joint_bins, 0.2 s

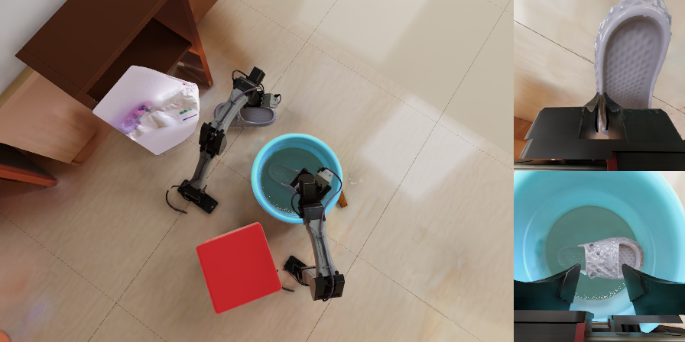R joints 42 91 74 -37 22 37, 322 -75 162, 66 10 -74, 1 -99 -12, 86. L joints 5 138 135 -75 12 65, 500 346 97, 22 -19 -96, -87 -48 -11, 8. Camera 67 30 1341, 15 9 -99, 58 -82 1

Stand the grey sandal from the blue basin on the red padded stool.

128 128 129 127 128 128 254 126 130 118 142 125 118 0
